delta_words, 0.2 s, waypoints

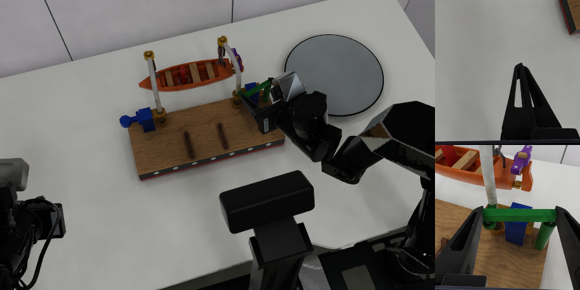R 85 794 522, -54 24 80, 83 1 56, 67. L -283 717 260, -3 71 71, 100 0 5, 0. Camera 902, 0 89 45, 100 0 0

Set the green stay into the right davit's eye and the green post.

R left 1 down 2 near 1 tipnear 1 tipright 1 close 41 L right 0 tipaway 0
